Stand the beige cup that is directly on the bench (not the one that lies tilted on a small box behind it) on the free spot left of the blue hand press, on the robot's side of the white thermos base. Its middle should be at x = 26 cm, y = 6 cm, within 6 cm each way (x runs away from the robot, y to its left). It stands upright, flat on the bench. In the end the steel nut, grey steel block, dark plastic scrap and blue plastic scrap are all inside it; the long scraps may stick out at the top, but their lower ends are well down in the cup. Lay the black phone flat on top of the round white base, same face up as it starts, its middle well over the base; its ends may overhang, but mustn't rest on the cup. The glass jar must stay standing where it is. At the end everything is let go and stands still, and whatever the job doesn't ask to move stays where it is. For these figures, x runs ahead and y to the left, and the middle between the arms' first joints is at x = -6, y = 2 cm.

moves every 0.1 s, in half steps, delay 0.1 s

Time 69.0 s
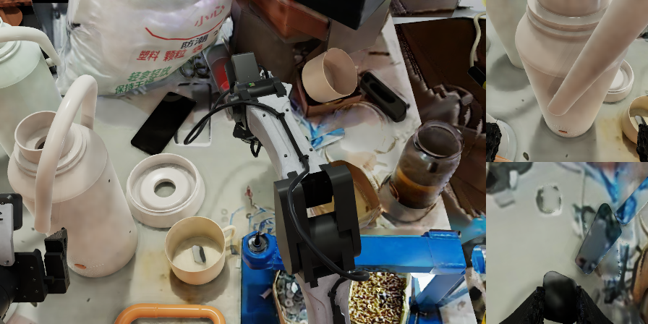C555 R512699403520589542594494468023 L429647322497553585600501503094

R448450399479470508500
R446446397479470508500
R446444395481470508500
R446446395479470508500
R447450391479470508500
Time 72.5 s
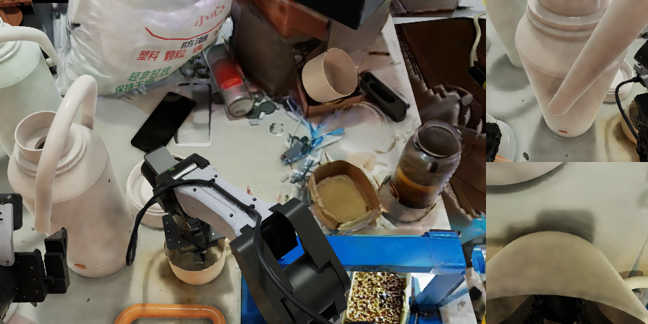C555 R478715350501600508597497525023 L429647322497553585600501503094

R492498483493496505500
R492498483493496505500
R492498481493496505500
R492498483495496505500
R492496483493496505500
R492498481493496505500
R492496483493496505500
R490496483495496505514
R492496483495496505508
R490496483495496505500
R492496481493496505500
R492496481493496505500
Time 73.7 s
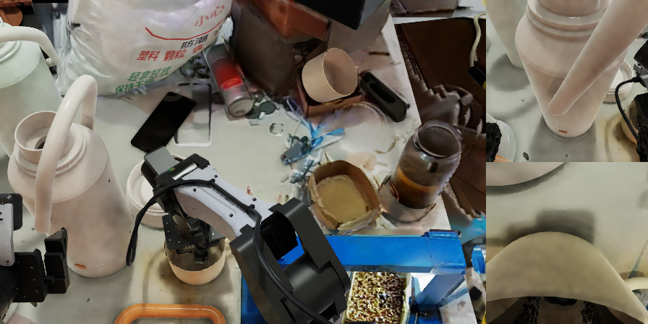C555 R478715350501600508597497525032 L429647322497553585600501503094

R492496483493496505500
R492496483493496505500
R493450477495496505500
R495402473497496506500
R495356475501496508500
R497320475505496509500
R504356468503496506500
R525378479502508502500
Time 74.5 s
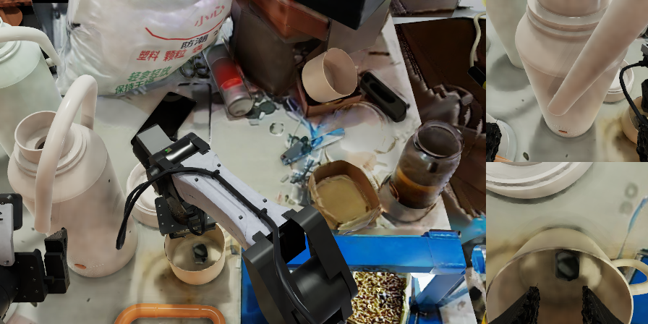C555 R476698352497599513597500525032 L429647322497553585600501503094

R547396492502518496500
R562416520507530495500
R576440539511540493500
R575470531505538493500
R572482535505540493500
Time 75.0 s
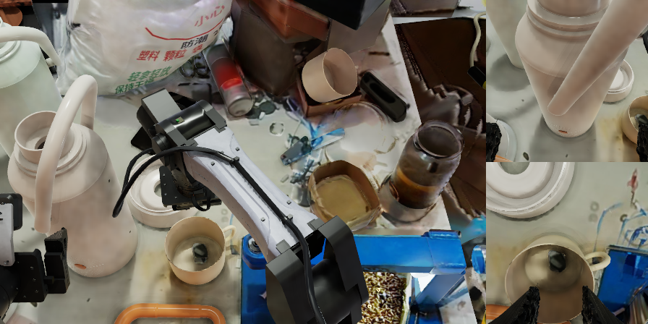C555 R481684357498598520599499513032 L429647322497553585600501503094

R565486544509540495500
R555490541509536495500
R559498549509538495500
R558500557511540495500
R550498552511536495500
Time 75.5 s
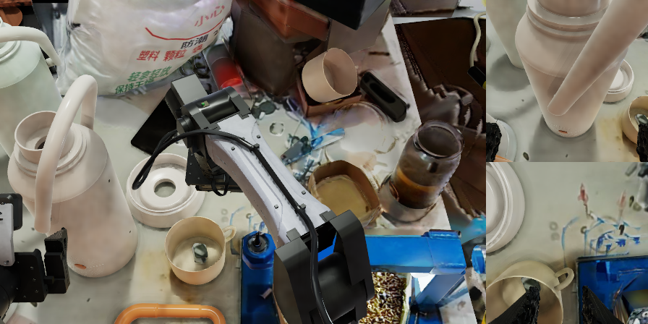C555 R492683365507597523600495491032 L429647322497553585600501503094

R555496559515538496500
R557494565517542496500
R547492560516536498500
R552494567516540498500
R556494567517542496500
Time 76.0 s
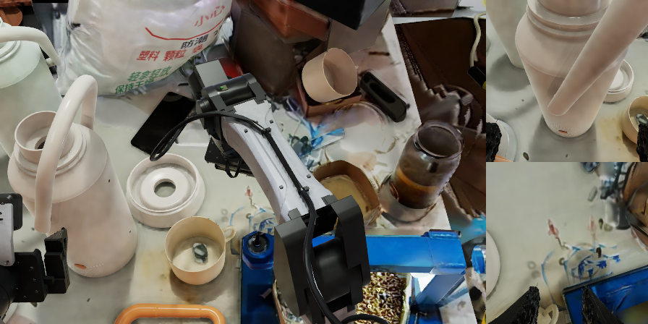C555 R502685376516595527595493469032 L429647322497553585600501503094

R549494560517536496500
R557496559517540496500
R561496562517542496500
R552492557517538496500
R558502557515540496500
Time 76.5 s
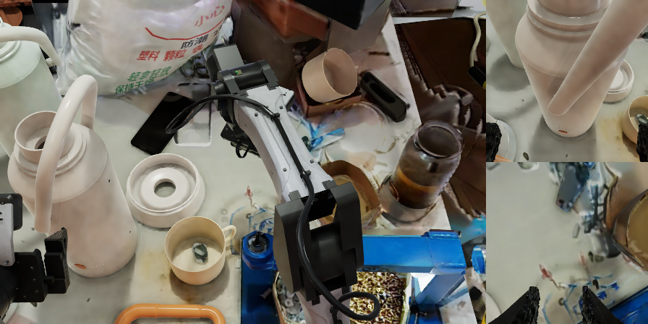C555 R510686388524592531586495449032 L429647322497553585600501503094

R562508556513540493500
R556508551511536495500
R555528545509534495500
R550544536505532495500
R546554538505530495500
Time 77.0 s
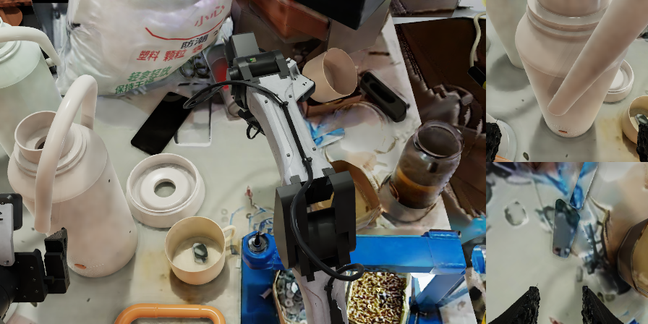C555 R519689400532589533573499432032 L429647322497553585600501503094

R536542533507524495500
R527538525506518497500
R519528522508512497500
R514530520506508499500
R514540514502506498500
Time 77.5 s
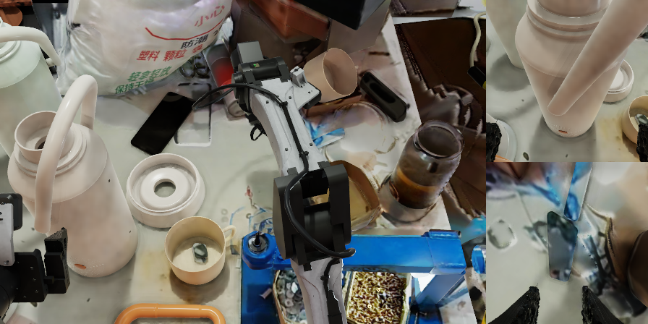C555 R522698405536588531566499425032 L429647322497553585600501503094

R515544510500506498500
R515540508500506498500
R515534508500506498500
R515530508500506498500
R517530506500506498500
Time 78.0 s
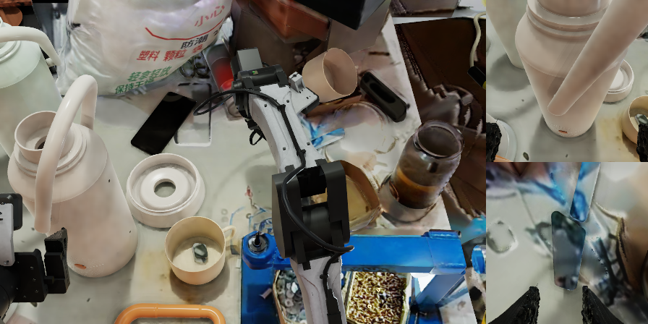C555 R522703406536588532566500425032 L429647322497553585600501503094

R518532502498506498500
R518528500498506498500
R516520502498506498500
R516518500498506498500
R516514500498506498500
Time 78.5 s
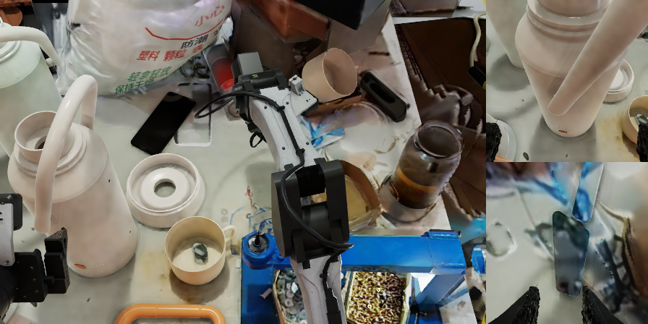C555 R522706407536588532566500425032 L429647322497553585600501503094

R514510500
R514508500
R514508500
R514508500
R516508500
R514508500
R516508500
R516508500
R514508500
R514508500
R520530502500506496521
R523548507500506496521
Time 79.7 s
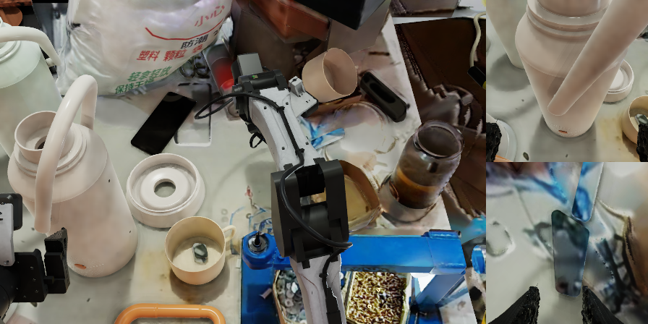C555 R522707407536588531565500424036 L429647322497553585600501503094

R525562507498506496512
R525548507500506498500
R523540507500506498500
R521534507500506498500
R519532506
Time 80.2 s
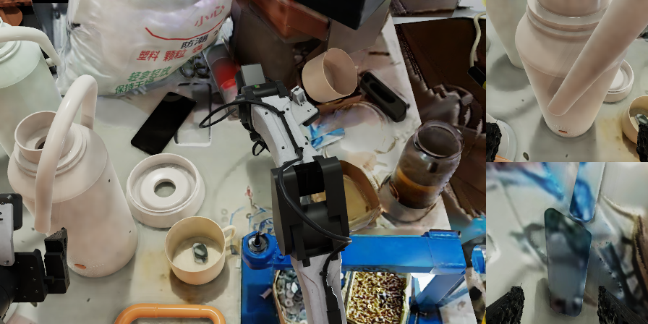C555 R524714408537588531564500423052 L429647322497553585600501503094

R520536504
R520534500
R520534500498504496500
R518534500498504496500
R518532500
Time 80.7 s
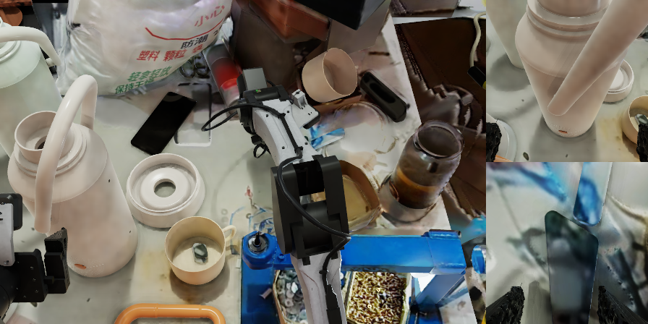C555 R524718409537587531564500423052 L429647322497553585600501503094

R518528498498504498500
R519522496
R519516496
R517514496
R517512496
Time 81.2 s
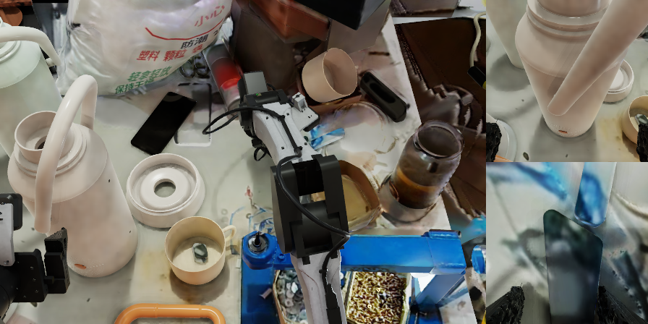C555 R525720410537587532564501423052 L429647322497553585600501503094

R515512496496504498500
R515512494496504498500
R517512494496504498500
R515512496
R517512496
R515512494496504498500
R515512494
R515512496
R508506497498502498495
R500500500500500500495
R500500500500500500493
R500500500500500500493
R500500500500500500493
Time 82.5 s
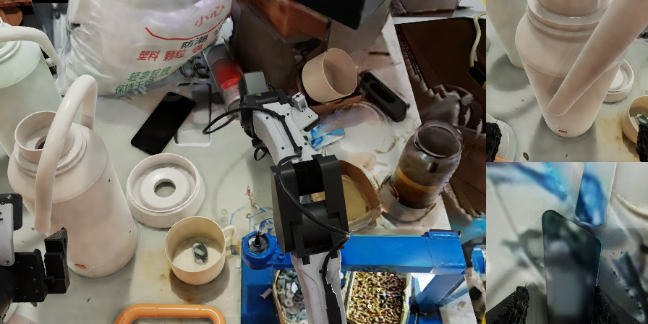C555 R525720410537587532564501423045 L429647322497553585600501503094

R500500500500500500493
R500502500500500500493
R500500500500500500493
R500500500500500500493
R500500500500500500493
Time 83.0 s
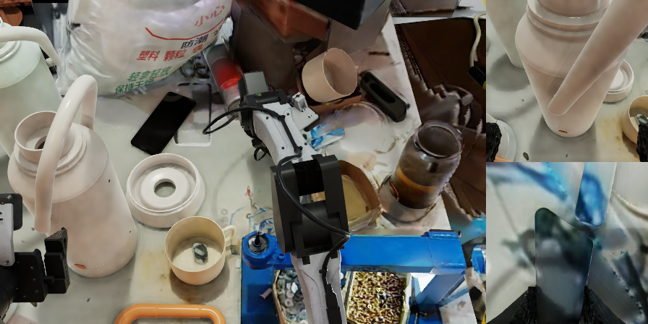C555 R525720410537587532564501423032 L429647322497553585600501503094

R500462498502500500493
R501424494504500500495
R503386490506500501495
R503352488510500501507
R505328478512500501500
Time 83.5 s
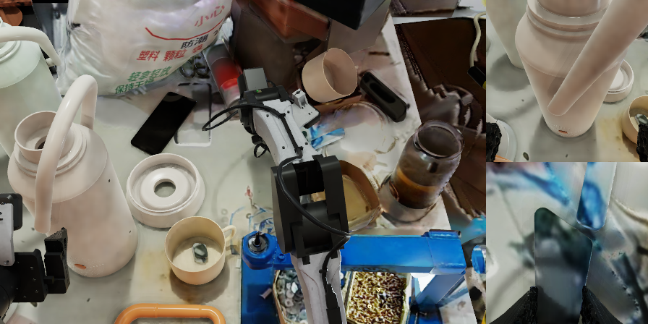C555 R525716410537587532564501423031 L429647322497553585600501503094

R507352479510502501500
R507352473510502501500
R507414473500502498500
R510460471494500497500
R509486475492502497500
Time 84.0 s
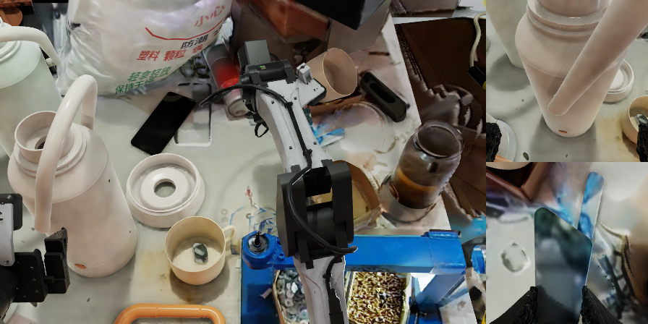C555 R524699410536586537564506423031 L429647322497553585600501503094

R509496479492502497500
R507502479492502497500
R506508481492500497500
R506512481491500495500
R506514483491500495500
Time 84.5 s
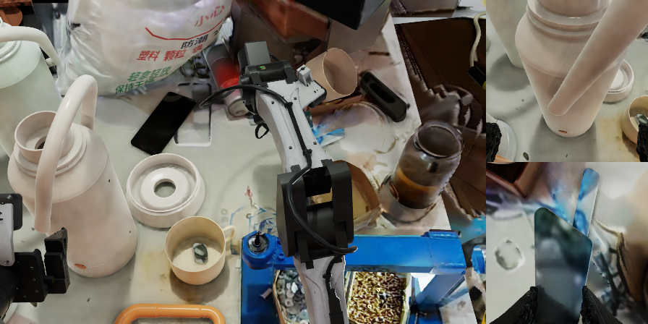C555 R525700409536586535564504423031 L429647322497553585600501503094

R506514487492502497500
R508518487492502497500
R506518487492502497500
R506518487491500495500
R506518487491500495500
R506518487491502495500
R508514487492502497500
R507510489494502497500
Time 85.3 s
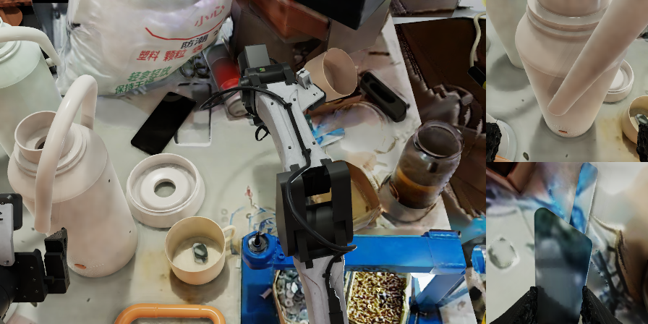C555 R525702408537587533564503423031 L429647322497553585600501503094

R507506489494502497500
R505506489494500497500
R506506487494500497500
R505506489494500497500
R506506487494502497500
R505504489494502497500
R505504489494502497500
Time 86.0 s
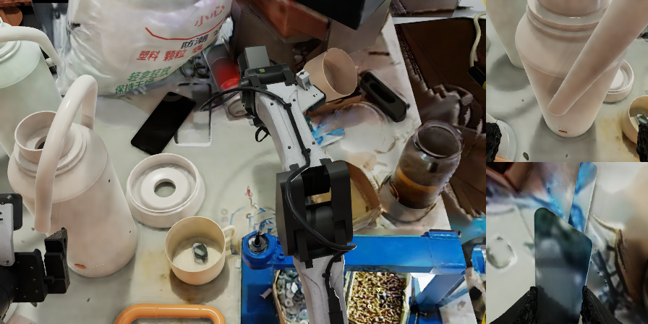C555 R525702408537587533564502423031 L429647322497553585600501503094

R505504489494500497500
R505502491
R505504491
R486490468490490499500
R468478448486478500500
R462468435484472500500
R443434435489464505500
R431408437495460509500
R437410438495462511500
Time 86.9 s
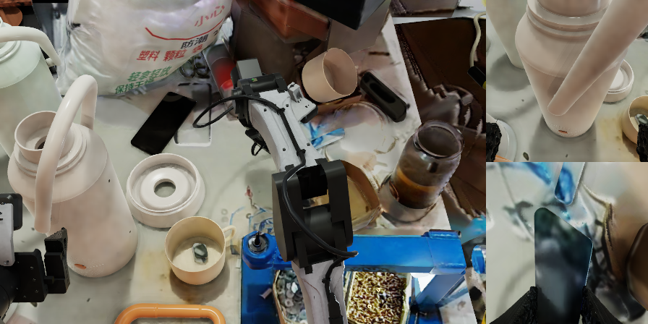C555 R521705400535589527572493431031 L429647322497553585600501503094

R438422430491462511500
R441434422485460510500
R445444419481462508500
R444442415481460508500
R445440409481460508500
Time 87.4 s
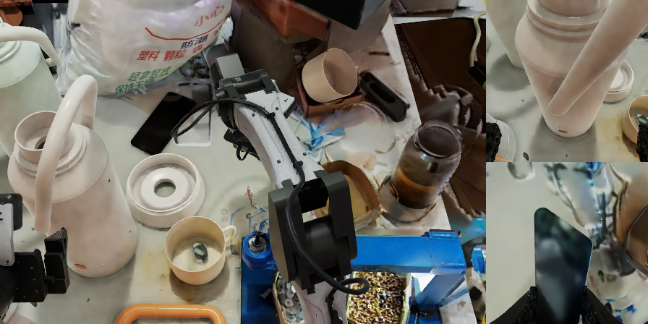C555 R510694391525592530585494448031 L429647322497553585600501503094

R449442409481462508500
R449442405481460508500
R449446401479460508500
R455450402479462508500
R454452398479462508500
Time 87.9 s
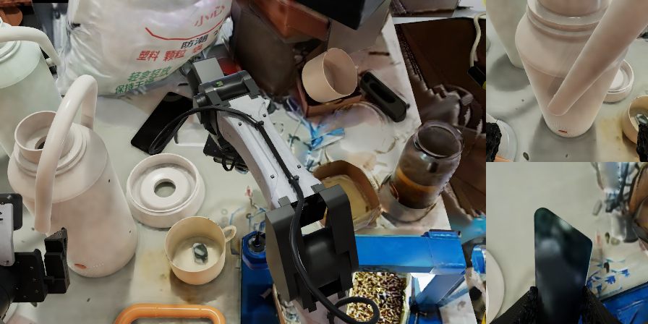C555 R499688380517595527595492469031 L429647322497553585600501503094

R454456394479460508500
R460458396479462508500
R458460394479460510500
R461462391479460510500
R465466393479462508500
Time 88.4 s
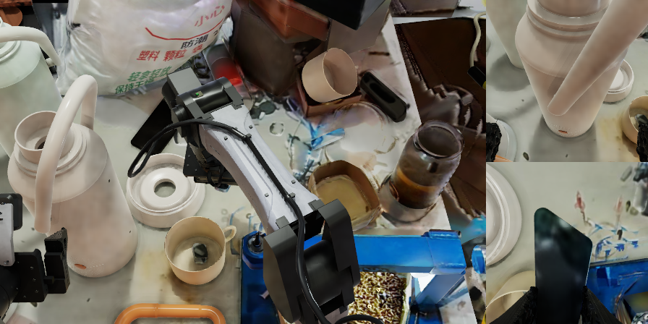C555 R490684367509597521599493491031 L429647322497553585600501503094

R463468389479462508500
R465472387479462510500
R471476390479464508500
R474498398473466507500
R477520405467470506500
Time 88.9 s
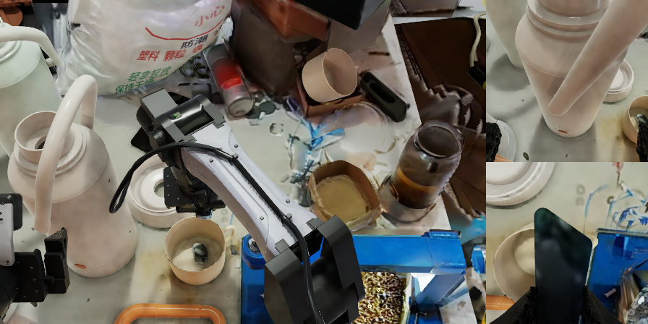C555 R482683352503599514599495513031 L429647322497553585600501503094

R484528415465474504500
R490544436468482502500
R493558457470488500500
R498578469468492498500
R494572479472494499500
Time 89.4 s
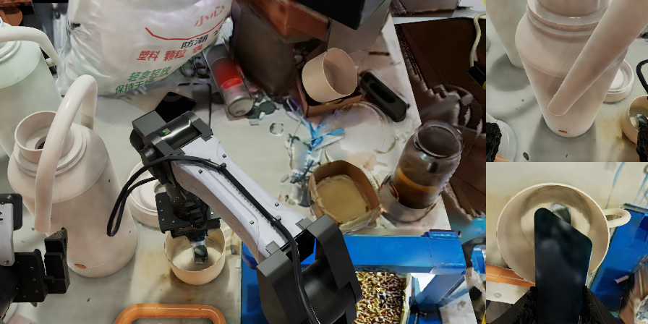C555 R480690343503600500597497525031 L429647322497553585600501503094

R492564487481496504500
R491550493489498507500
R493544495491500507500
R494538497493500507500
R497536496491500505500
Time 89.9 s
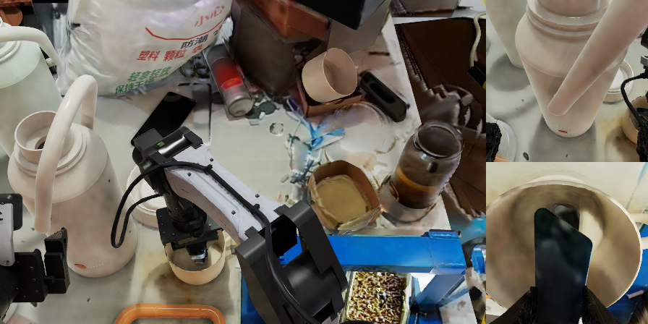C555 R479702343505600493596497527031 L429647322497553585600501503094

R499530494491500505500
R498526496491500505500
R499526492491500505500
R501526490489500505500
R501526490490500503500
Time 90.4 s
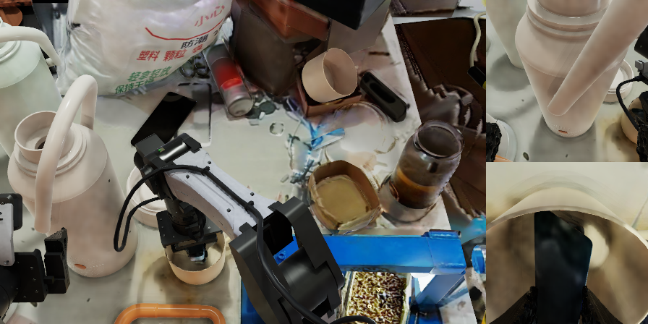C555 R478707344505600494596497527031 L429647322497553585600501503094

R501522490490500503500
R501516488490500503500
R504510486490500503500
R504506484490502503500
R504506484490502503500
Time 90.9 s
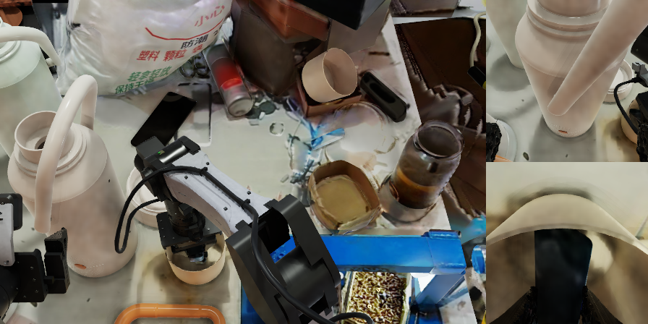C555 R477709345504600494596497527031 L429647322497553585600501503094

R504506484490502503500
R506506485490502503500
R504506484490502503500
R506506485492500503500
R504504486492500503500
R504504486492500501500
R501500490494500503500
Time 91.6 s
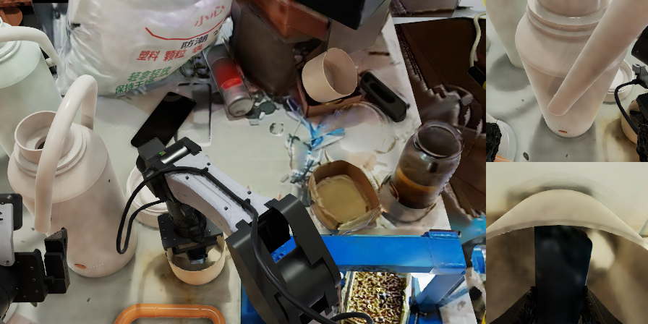C555 R478710344504600492596498527031 L429647322497553585600501503094

R501500490494500501500
R503500490494500501500
R503500490494500501500
R503500490494500501500
R503500490494500501500
R503500490494500501500
R503500490494500501500
R503500490
R503500492
R503500492
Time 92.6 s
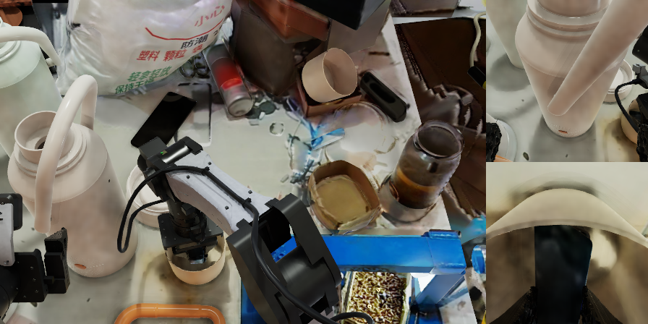C555 R478710344503600491596500527031 L429647322497553585600500503094

R505500493
R505500493
R505500493496500498514
R505500493496500498508
R505500493
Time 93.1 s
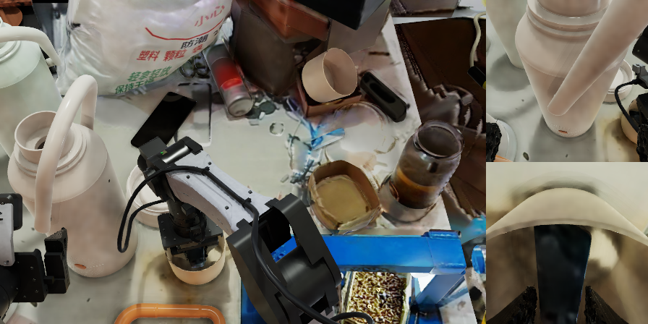C555 R477710344502600491596500527039 L429647322497553585600500503094

R505500493
R505500493
R505500493
R505500495
R504456502508500501500
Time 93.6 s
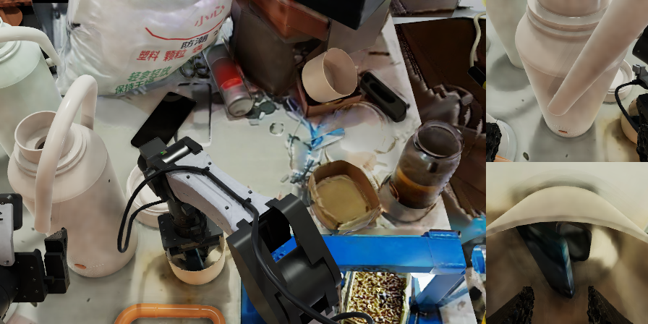C555 R478710343503599490596500527039 L429647322497553585600500503094

R501410510518500504500
R500364516529502508500
R499326524543502513500
R504354517539502511500
R530378532540514505500
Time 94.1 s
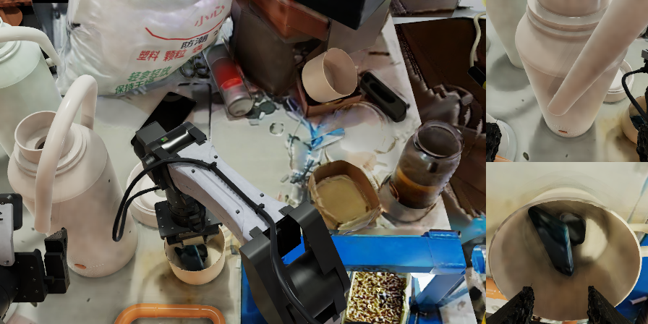C555 R477696345499600497596502527039 L429647322497553585600500503094

R552406553538524499500
R566432572537532496500
R574442586537536496500
R570448585537536496500
R562452588538536499500
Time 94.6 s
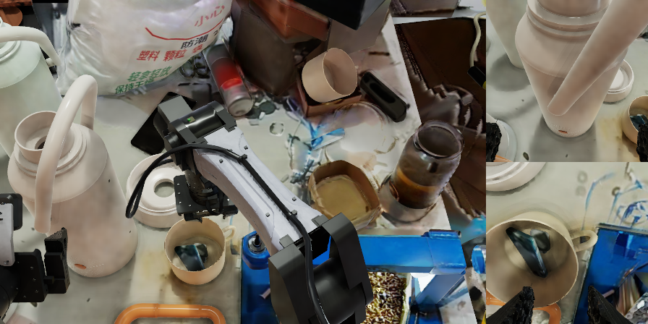C555 R487688353502600508599497514039 L429647322497553585600500503094

R555454593540534499500
R555458597542534499500
R556462603542536499500
R556466607543536497500
R556470607541536497500
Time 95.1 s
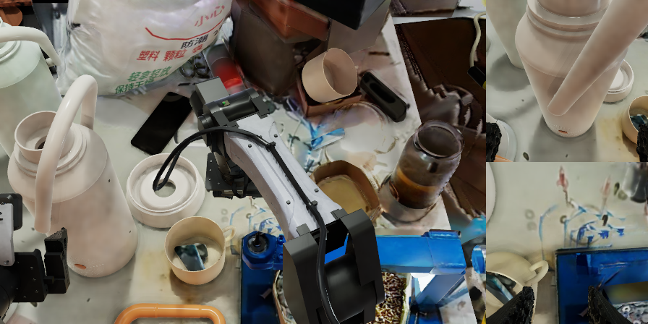C555 R500686363508598517600493494039 L429647322497553585600500503094

R557476610539536495500
R559480610537536494500
R559478610537536494500
R561474610539538493500
R561474608539538493500
